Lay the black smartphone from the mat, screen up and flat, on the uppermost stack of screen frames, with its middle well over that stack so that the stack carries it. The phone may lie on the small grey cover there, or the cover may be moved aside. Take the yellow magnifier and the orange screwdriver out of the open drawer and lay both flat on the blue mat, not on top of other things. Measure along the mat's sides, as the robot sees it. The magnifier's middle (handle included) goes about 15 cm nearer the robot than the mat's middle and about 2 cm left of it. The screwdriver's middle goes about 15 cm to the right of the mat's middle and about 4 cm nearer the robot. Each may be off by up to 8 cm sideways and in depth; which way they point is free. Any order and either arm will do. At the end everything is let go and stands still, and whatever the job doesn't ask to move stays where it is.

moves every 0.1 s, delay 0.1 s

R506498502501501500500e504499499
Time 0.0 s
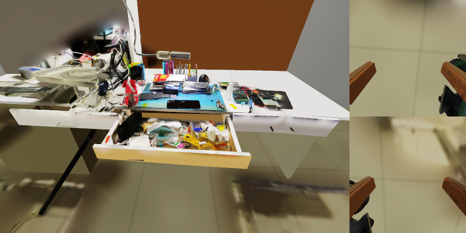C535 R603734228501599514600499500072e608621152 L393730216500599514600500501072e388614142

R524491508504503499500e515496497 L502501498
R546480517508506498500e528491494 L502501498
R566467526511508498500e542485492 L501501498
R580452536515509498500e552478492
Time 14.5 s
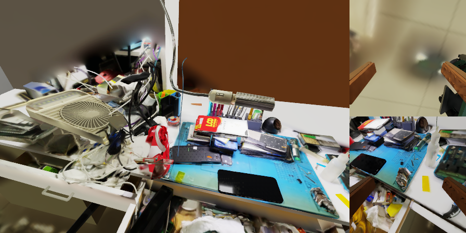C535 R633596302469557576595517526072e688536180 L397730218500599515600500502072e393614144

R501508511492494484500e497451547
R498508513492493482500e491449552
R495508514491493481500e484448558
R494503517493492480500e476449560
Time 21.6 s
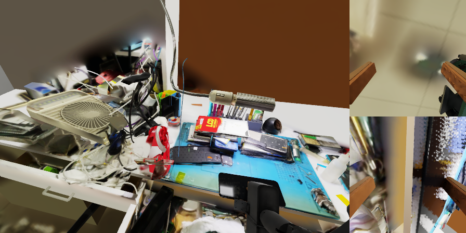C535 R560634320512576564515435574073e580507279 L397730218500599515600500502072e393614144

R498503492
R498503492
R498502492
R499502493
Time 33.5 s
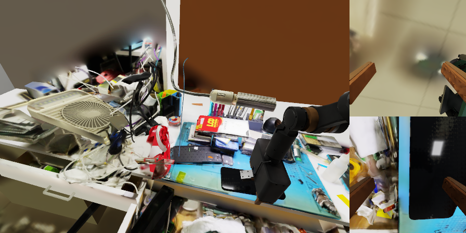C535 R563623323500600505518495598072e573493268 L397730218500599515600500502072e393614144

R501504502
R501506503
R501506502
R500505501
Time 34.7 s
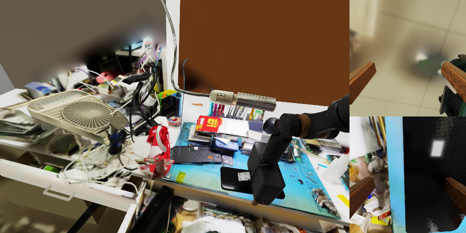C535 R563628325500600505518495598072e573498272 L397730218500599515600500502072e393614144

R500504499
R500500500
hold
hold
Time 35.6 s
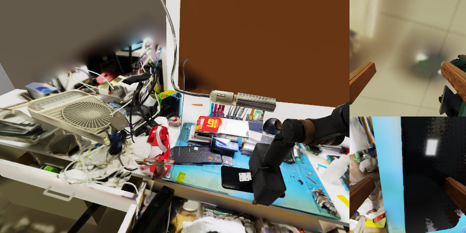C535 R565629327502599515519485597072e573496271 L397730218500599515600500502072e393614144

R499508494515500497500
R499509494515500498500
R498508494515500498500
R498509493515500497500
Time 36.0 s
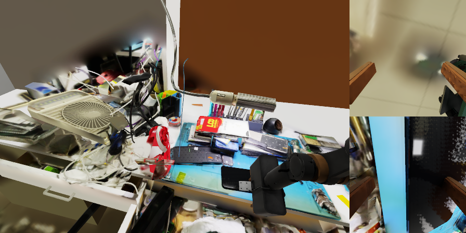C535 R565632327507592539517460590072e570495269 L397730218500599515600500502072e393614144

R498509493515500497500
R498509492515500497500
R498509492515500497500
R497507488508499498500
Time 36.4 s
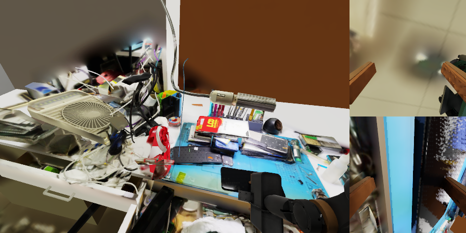C535 R564634326511579561515438577072e565500269 L397730218500599515600500502072e393614144

R496505486
R497503486
R497502487
R498502491
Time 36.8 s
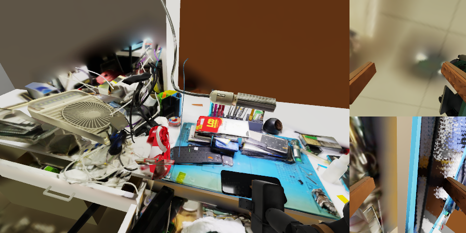C535 R564634322512575565514434574073e560503268 L397730218500599515600500502072e393614144

R498503492
R497503490
R497502491
R498502491
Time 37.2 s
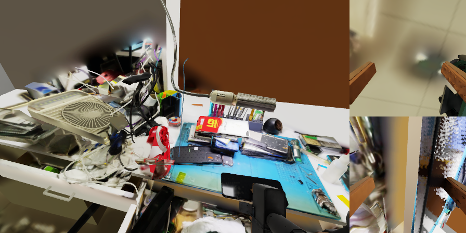C535 R563634319512575565514434574074e558502268 L397730218500599515600500502072e393614144

R498503491
R497503491
R498502492
R498502493
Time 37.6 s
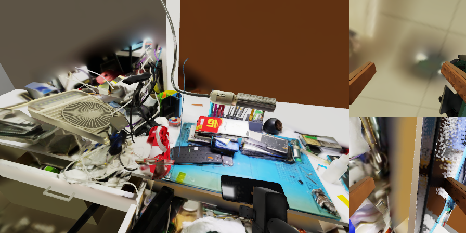C535 R562634316512575565514434573074e557502267 L397730218500599515600500502072e393614144

R498503494
R499499499505500499490
R500494503512500498490
R500493503514500498486
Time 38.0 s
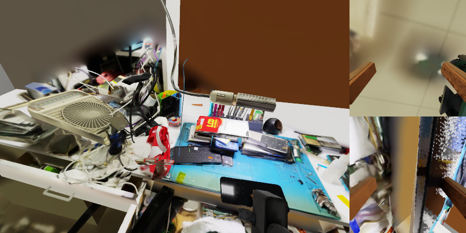C535 R561634315512571569514430570067e554504266 L397730218500599515600500502072e393614144

R501493503514500497489
R500498501507499498494
R499502499
hold
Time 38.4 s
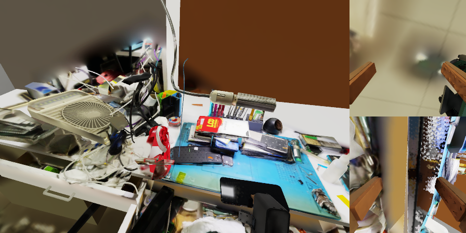C535 R561632316514560579511420559056e546511263 L397730218500599515600500502072e393614144

hold
hold
hold
R500499503506501499490
R501497507513501498490
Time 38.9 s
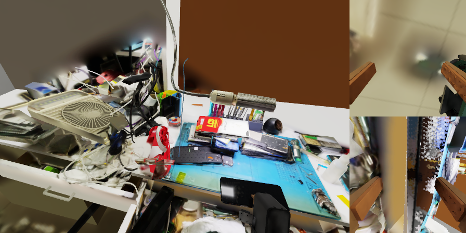C535 R562631317514558580511419557053e545512263 L397730218500599515600500502072e393614144

R499497506513500497485
R499496506512500497488
R499493504510500498487
R499491500506499499491
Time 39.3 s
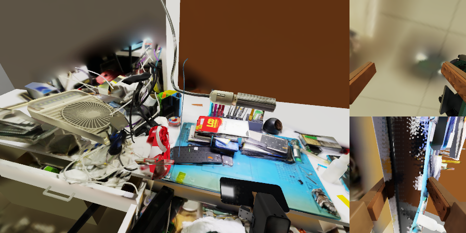C535 R562628320517542589508409541035e539521261 L397730218500599515600500502072e393614144

R500488500505499499488
R500487501505500499490
R500494500503500500475
R500499500500500500478
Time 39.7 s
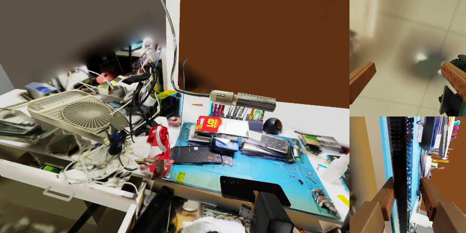C535 R562624320517535592507406534018e537522259 L397730218500599515600500502072e393614144

R500501500500500500487
R500500500500500500491
R500501499499500500491
R500501500500500500491
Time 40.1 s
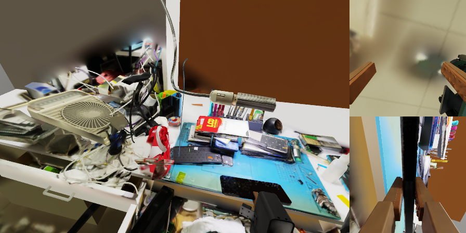C535 R563623320517534592507406533010e537522259 L397730218500599515600500502072e393614144

R501487499
R502473499
R516467500501503500491
R529468499501505500491
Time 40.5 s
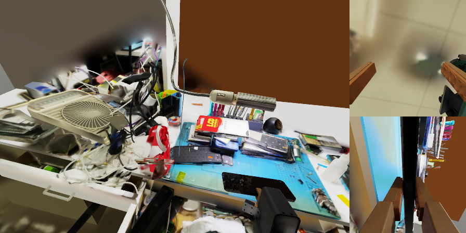C535 R564616320518534592507406534010e537515256 L397730218500599515600500502072e393614144

R536469498501506500491
R539471498501506500491
R541472498501506499491
R540471498501506499491
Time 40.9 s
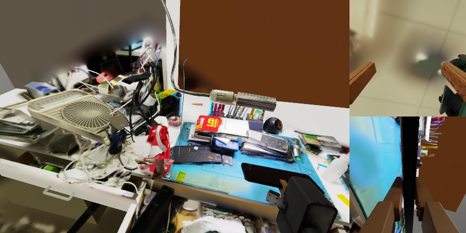C535 R578604318525534591510406532010e541505255 L397730218500599515600500502072e393614144

R523483499501504500491
R507494500
hold
hold
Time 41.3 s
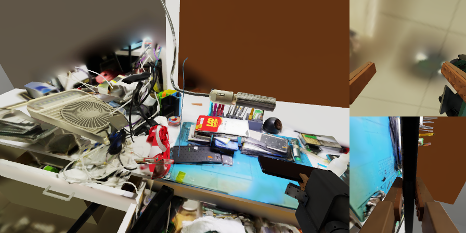C535 R587599318529533590511406531010e545500255 L397730218500599515600500502072e393614144

hold
R502502506e502501503
R504505522e506506510
R508509541502501500491e510512517
R513512557503501500491e514520524
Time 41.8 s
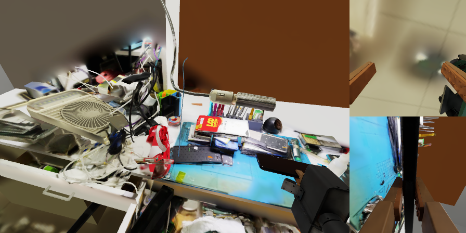C535 R587600325529532590512405530010e547502258 L397730218500599515600500502072e393614144

R517514565502500499491e516524526
R520512568503500498491e518526526
R520511564503499497491e518528525
R518511555501498496491e517526521
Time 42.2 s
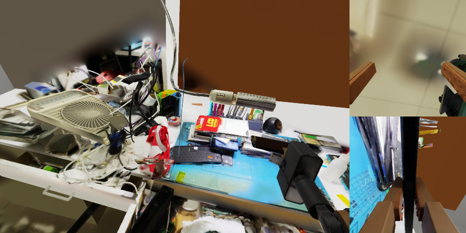C535 R594606352530528591510404527010e553511268 L397730218500599515600500502072e393614144

R514508542501499497491e514521515
R509504525501499498491e508513509
R504502510e503505503
R501501502
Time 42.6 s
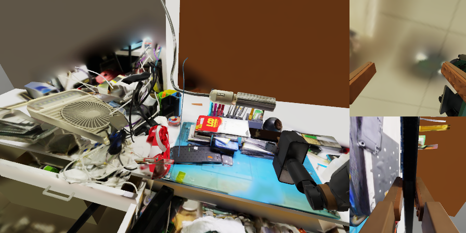C535 R599609366529526592506404526010e558519274 L397730218500599515600500502072e393614144

hold
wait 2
R499503502
R497507504
R496508504
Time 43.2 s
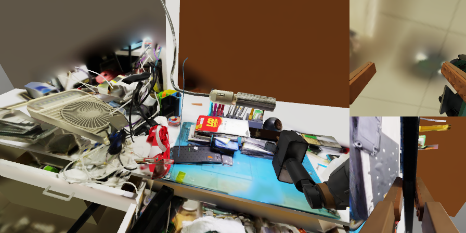C535 R599609367529526592506404526010e558520274 L397730218500599515600500502072e393614144

R496508503
R497507502
R498506502
R499501502499500500514
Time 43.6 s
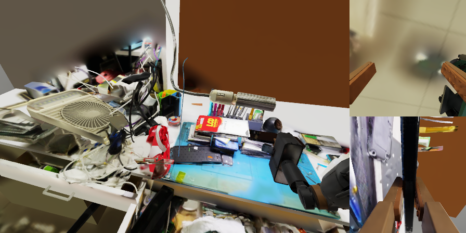C535 R598613368530526592506404526010e558523275 L397730218500599515600500502072e393614144

R500497501499500500505
R500495500499500500511
R500496498498501501507
R498498494495501502506
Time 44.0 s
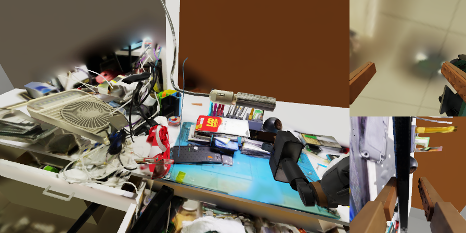C535 R598612369530527591506404527023e558521274 L397730218500599515600500502072e393614144

R496500491492500502500
R496499490491500503500
R497498489492500503500
R496496488493500503505
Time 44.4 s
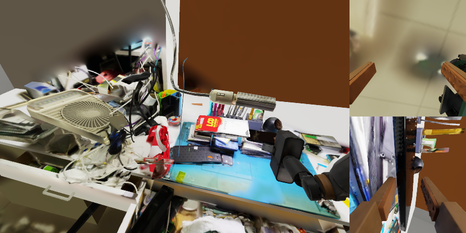C535 R596612365529539588508408538026e559513272 L397730218500599515600500502072e393614144

R496496488492501503505
R496495488493501502500
R497496493496500501500
R493483481496500501506
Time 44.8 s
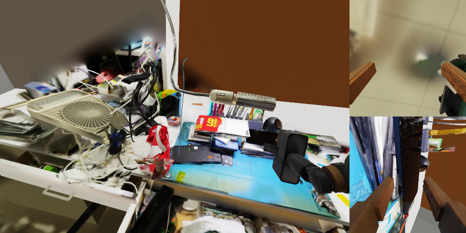C535 R595610360528549583512413547031e560504268 L397730218500599515600500502072e393614144

R488469467495500502506
R486461463495500502507
R486461462495500502505
R486461462495500502507
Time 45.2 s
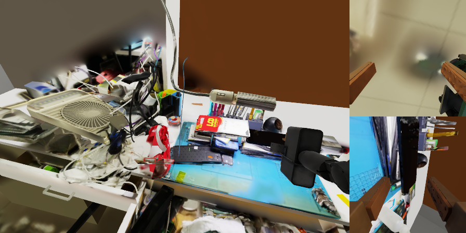C535 R591598347527556578515417554040e560489257 L397730217500599515600500502072e393614143

R486461462495500502505
R491477479
R497492496
hold
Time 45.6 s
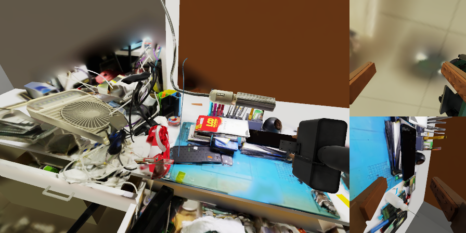C535 R586586335525560575516420558046e560476243 L397730218500599515600500502072e393614144

hold
R499511493498501502500e503501505
R499539476491504509500e519503520
R497570452483508517500e541506539
R491586429478512523500e559514552
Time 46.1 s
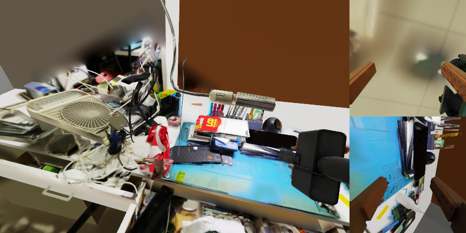C535 R586593331524566572522425562046e563476246 L397730218500599515600500502072e393614144

R482586412474516527500e572524556
R475573405473518529500e579534553
R471553409475519527500e578541544
R472533423479518523500e570542532
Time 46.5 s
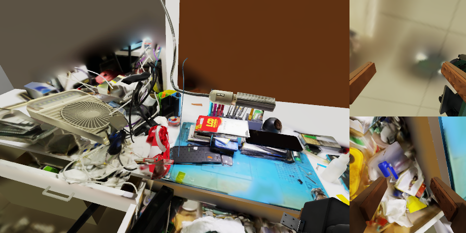C535 R577630292502593535562471573046e594487269 L397730218500599515600500502072e393614144

R476517443484515518500e555536520
R485507467490510510500e534523510
R494502488496504504500e513510504
R499501497
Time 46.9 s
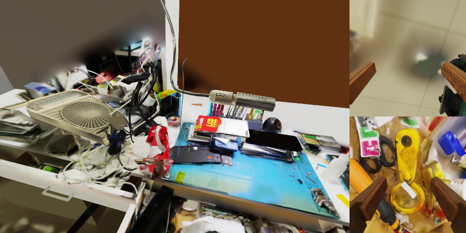C535 R569637272486597518578500563046e615499277 L397730218500599515600500502072e393614144

hold
hold
hold
R500504501
R500509502
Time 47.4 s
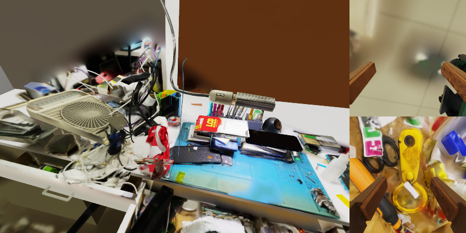C535 R568637272485597517578501563046e615500277 L397730218500599515600500502072e393614144

R500512502
R500512501
R500511501
R499511501
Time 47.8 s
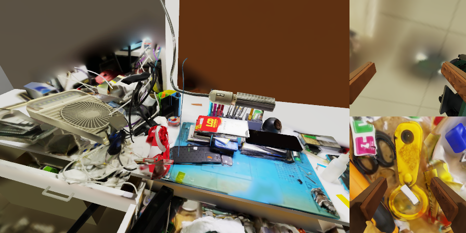C535 R569642272485597517578501563046e615505280 L397730218500599515600500502072e393614144

R499511501501500499500
R499511501
R498511501
R498511502
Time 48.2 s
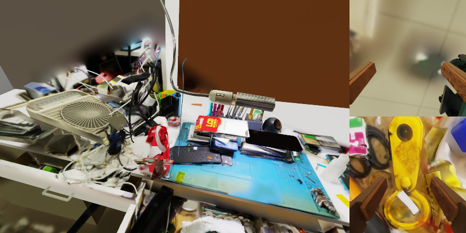C535 R569646273486597518578499562046e614510282 L397730218500599515600500502072e393614144

R498511502
R498511501
R498511501
R498511502
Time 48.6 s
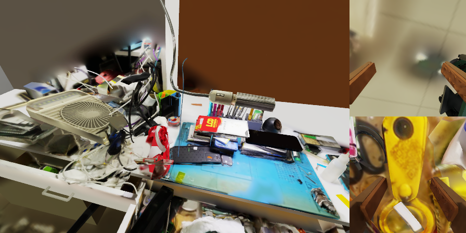C535 R569651274486597518578499562046e613515284 L397730218500599515600500502072e393614144

R499507501500500500475
R499502500500500500475
R499500500500500500483
R499500500500500501486
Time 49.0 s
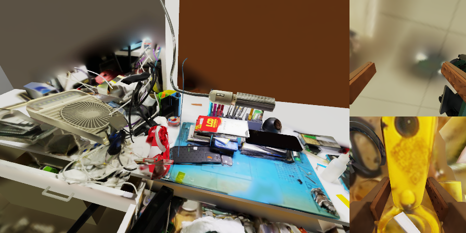C535 R568653274487597518578499562035e613517285 L397730218500599515600500502072e393614144

R499500500500500501486
R500500500500500500486
R499487504
R498474508
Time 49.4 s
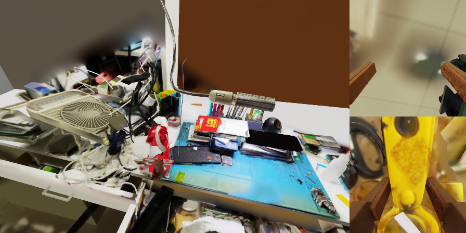C535 R568652275486597518578500562035e613515284 L397730218500599515600500502072e393614144

R495466517
R492464523
R489462529
R488462531
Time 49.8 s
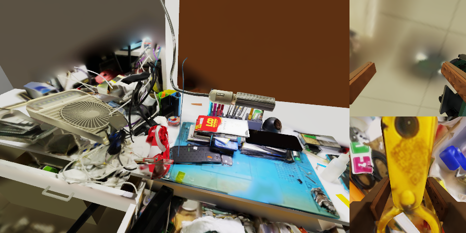C535 R565639281486597517579500562035e609499277 L397730217500599515600500502072e393614143

R488462533
R488462533
R488462533
R488462532
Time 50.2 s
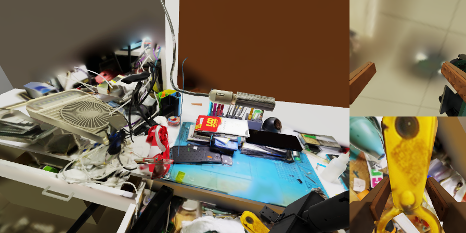C535 R559623294485597517578501562036e597482265 L397730217500599514600500502072e393614143

R494478519
R499494507
hold
hold
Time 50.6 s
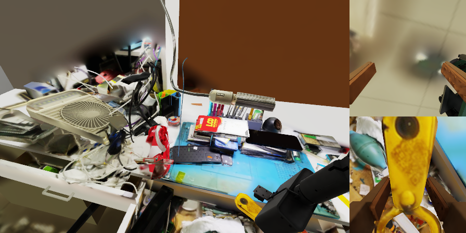C535 R557615300485597519578500563036e589476259 L397730218500599515600500502072e393614144

hold
R500501503e499501501
R498503511499497500490e497505505
R494505521500493500490e495510510
R491507530500491500490e492515514
R487508536500489500490e489520517
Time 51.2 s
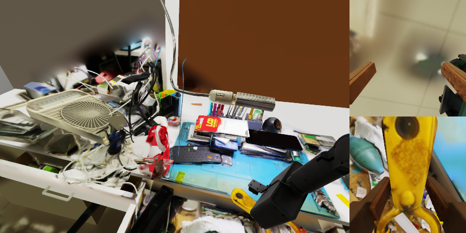C535 R555616307484597517574500567036e587479262 L397730218500599515600500502072e393614144

R485509540500486500490e488524519
R482509540500484500490e487527519
R479508540500483499490e486529519
R477507536500483500490e486530518
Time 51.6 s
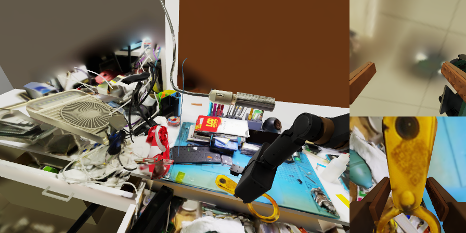C535 R548620323481597513558501582036e582489269 L397730218500599515600500502072e393614144

R477506532501483500490e487529515
R478505527500484500490e488528513
R478504521500485500490e489526511
R482503516501488500490e491522508
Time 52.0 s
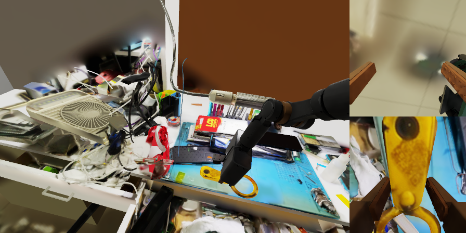C535 R539622336478597508536501593036e577501275 L397730218500599515600500502072e393614144

R486502511500491500490e493516506
R492501506500494500490e496511504
R497501502e498504501
hold
